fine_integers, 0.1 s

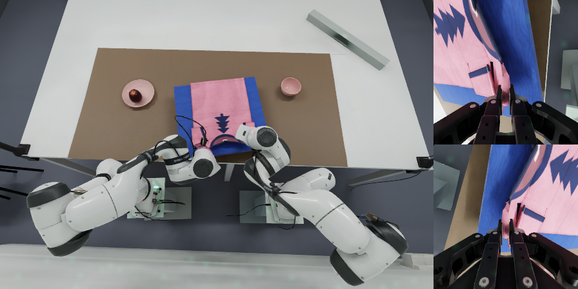R 231 -166 170, 30 5 -95, 86 42 30, 12. L 185 66 161, 49 10 -87, -87 10 -48, 12. Camera -146 -24 1179, 33 2 -94, 4 -100 0
23139,-16627,17012,15540,24400,3034,1207,18516,6617,16146,-18114,19615,-3753,1182

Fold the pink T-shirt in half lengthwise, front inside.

22999,-16472,17191,15492,24523,2942,29,18598,6668,16260,-18139,19607,-3770,3
